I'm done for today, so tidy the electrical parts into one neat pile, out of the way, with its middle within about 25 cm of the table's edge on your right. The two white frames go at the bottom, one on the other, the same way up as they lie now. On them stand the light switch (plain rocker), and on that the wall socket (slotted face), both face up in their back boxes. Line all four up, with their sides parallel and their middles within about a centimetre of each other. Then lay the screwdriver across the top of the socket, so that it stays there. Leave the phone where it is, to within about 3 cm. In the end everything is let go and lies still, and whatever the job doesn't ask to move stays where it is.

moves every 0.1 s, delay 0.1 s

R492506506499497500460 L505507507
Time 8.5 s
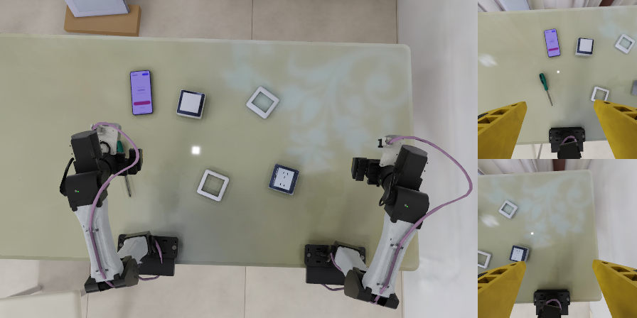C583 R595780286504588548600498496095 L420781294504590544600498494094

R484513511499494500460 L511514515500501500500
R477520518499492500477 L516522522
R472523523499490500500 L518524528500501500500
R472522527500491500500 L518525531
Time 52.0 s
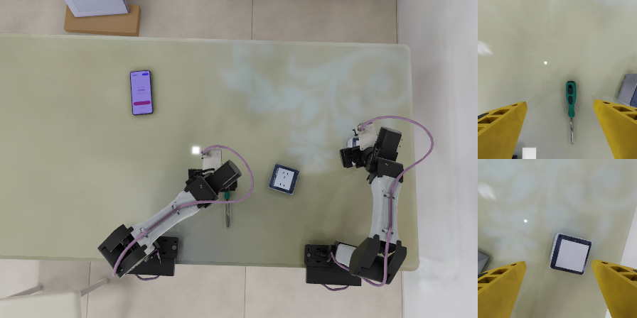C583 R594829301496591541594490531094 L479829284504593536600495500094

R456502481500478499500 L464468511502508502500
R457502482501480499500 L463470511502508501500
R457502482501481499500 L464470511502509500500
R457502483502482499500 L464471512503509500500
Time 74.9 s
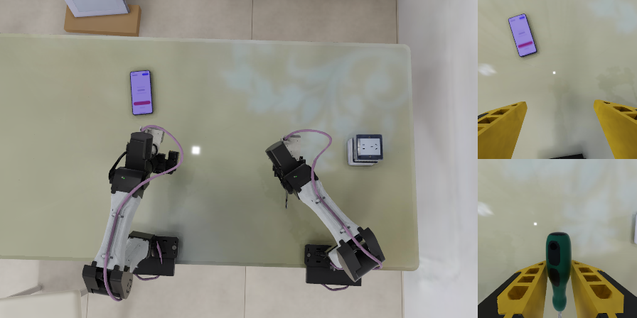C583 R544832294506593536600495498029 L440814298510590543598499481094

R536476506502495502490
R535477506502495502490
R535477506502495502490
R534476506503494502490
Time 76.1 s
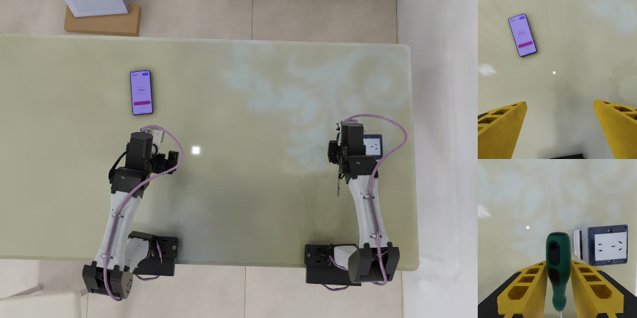C583 R582822303508593537600493496029 L440814298510590543598499481094

R532484514504494501490
R533487515504494501490
R532487515505494501490
R530490515505494502490
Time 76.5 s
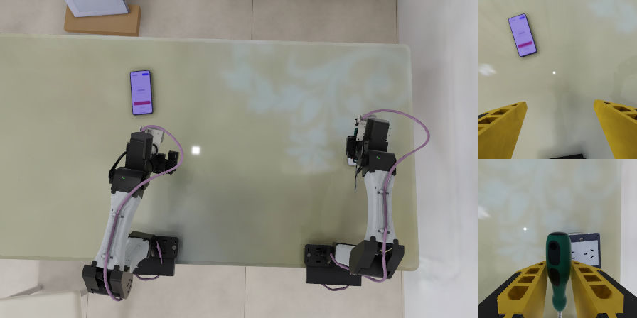C583 R595821306509593537600492495029 L440814298510590543598499481094

R526493516506494502490
R518493516506494502490
R510495515505495502490
R505495515505495502490
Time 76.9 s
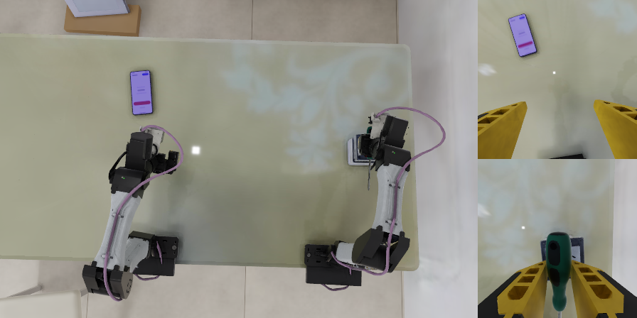C583 R605824307508594535600493496029 L440814298510590543598499481094

R504495515505496502490
R504495514504496502490
R504492513505497502490
R502491512505497502490
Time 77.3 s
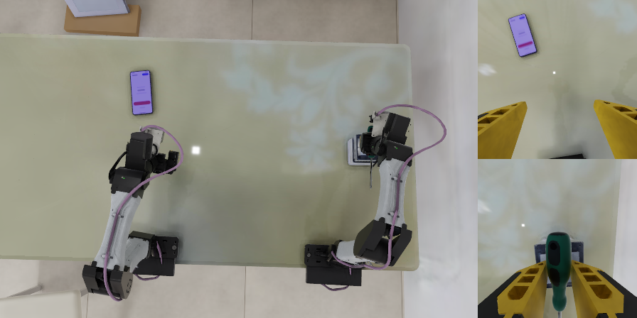C583 R607828309506595532600494498029 L440814298510590543598499481094

R500491510505498502490
R499493510505498502490
R500494510504498502490
R499492510505498502490
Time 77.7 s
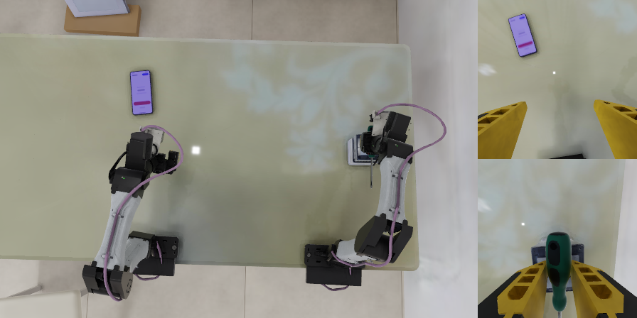C583 R607830309506595530600495498029 L440814298510590543598499481094

R499490510505498502490
R499486510506498502490
R499486510506498502490
R499486509506498502490
R499486509506498502490
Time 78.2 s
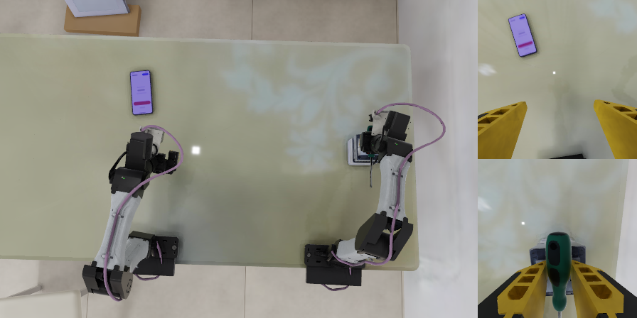C583 R607831310505595530600495498029 L440814298510590543598499481094

R499487507506498501490
R499490505504498501490
R499493503503499500490
R500493502
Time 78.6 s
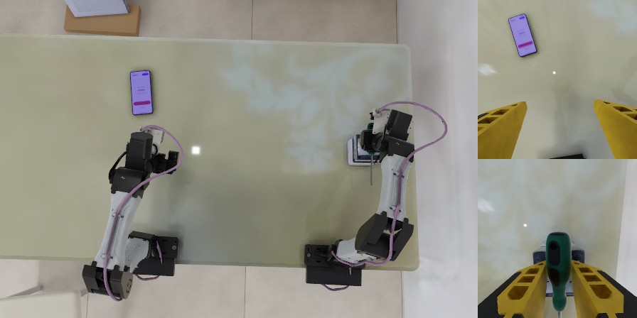C583 R607829311503594533600497500029 L440814298510590543598499481094

R500494500
R500495500
R501495500
R501498500
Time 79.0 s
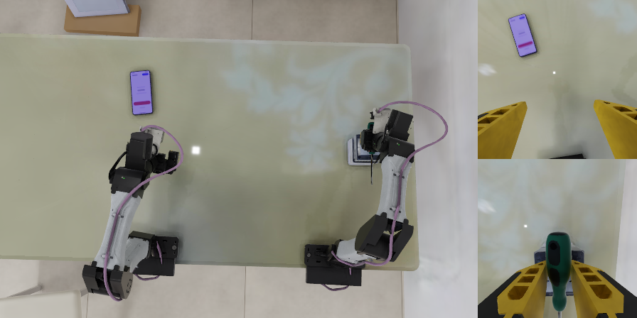C583 R607828312503594534600497500029 L440814298510590543598499481094

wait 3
R500507499498500500490
R500512499496500501490
R500514499496500501490
R500516499495500501490
R500517499495500501490
R500517499495500501490
R500516499495500501490
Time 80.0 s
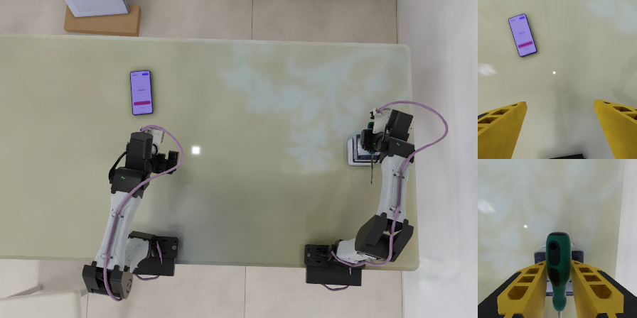C583 R607829312503594534600497500029 L440814298510590543598499481094

R500515499496500501490
R500513499496500501525
R500512499496500501525
R500509499497500501519
